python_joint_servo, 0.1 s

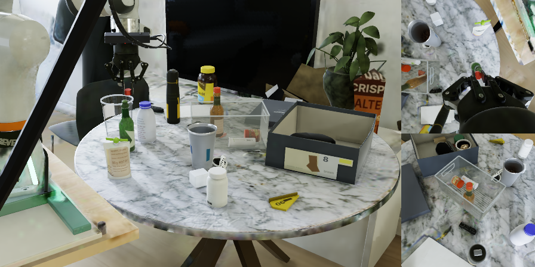R joints 17 1 11 -141 -9 133 -25, 383 184 201, -12 -19 -98, -87 49 1, 24. Camera -216 -1016 596, 55 75 -38, 81 -59 0
arm.servo_j([0.303, 0.014, 0.189, -2.465, -0.158, 2.318, -0.442])
arm.gripper.move(0.024)

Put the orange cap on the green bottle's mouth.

arm.servo_j([0.318, -0.010, 0.204, -2.475, -0.153, 2.304, -0.416])
arm.gripper.move(0.000)
